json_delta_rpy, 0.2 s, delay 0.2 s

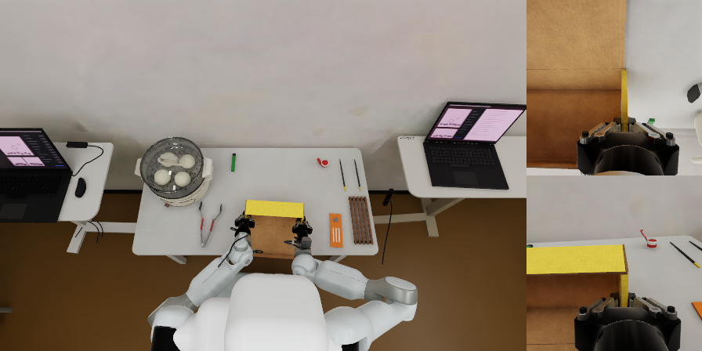R 496 -187 70, 88 -2 -47, -3 -100 -1, 12. L 507 76 74, 82 -3 -57, 3 100 -1, 9. Camera 58 -16 1413, 43 1 -90, 3 -100 0

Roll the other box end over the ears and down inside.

{"right": {"position": {"x": 0.0, "y": 0.8, "z": -0.1}, "rotation": {"roll": 0.2, "pitch": 0.0, "yaw": -0.1}, "grip": 0.34}, "left": {"grip": 0.00}}
